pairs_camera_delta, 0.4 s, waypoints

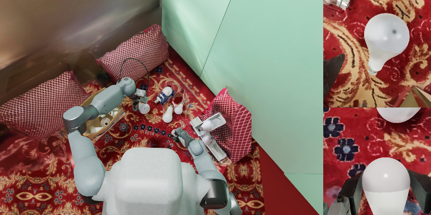R 93 177 1504, -38 -20 90, 78 -60 19, 54. L -142 -22 1478, 18 33 92, -27 92 -28, 101. Camera 1524, 1 -29 -96

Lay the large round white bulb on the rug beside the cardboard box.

R: position x=+0 y=+1 z=+6 rotation rx=-0.1 ry=+0.1 rz=-0.2 grip=+12 | L: position x=+0 y=+0 z=+0
